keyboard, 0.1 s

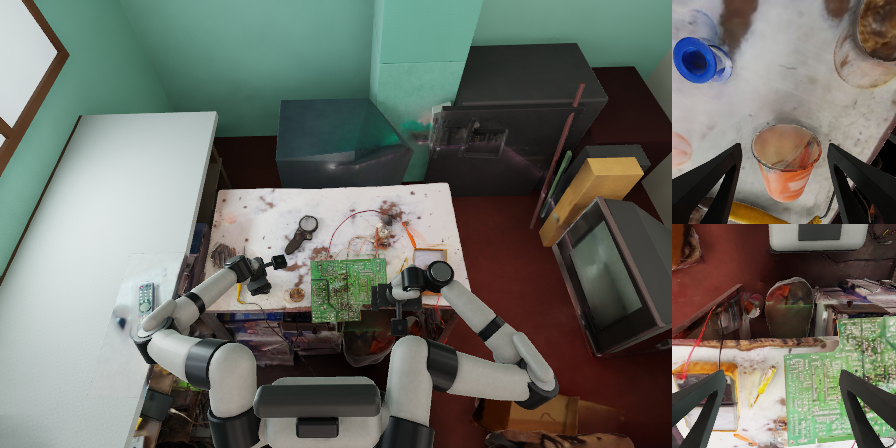R 135 1078 396, -1 100 2, -100 -1 2, 89. L -277 1210 530, 15 99 6, 36 0 -93, 67. Camera 1239, -2 85 53, 100 3 0

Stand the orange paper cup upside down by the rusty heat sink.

L> a1 i1 l4
